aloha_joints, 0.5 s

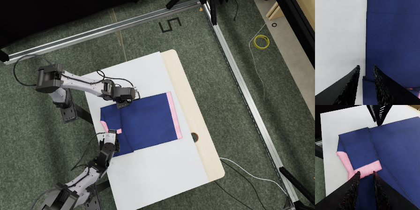R joints 40 81 16 23 -19 -15, 204 -13 27, 34 68 -65, 89 -45 -1, 31. L joints -19 100 59 -35 -4 -16, 328 147 29, 23 -1 -97, -6 -100 0, 32. Camera 383 -209 1218, 8 23 -97, 94 -33 0
[-0.338, 1.745, 1.023, -0.616, -0.074, -0.284, 0.34, 0.699, 1.421, 0.278, 0.403, -0.326, -0.263, 0.32]

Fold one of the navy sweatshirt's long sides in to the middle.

[-0.338, 1.774, 0.996, -0.552, -0.076, -0.273, 0.34, 0.696, 1.507, 0.258, 0.532, -0.333, -0.258, 0.32]
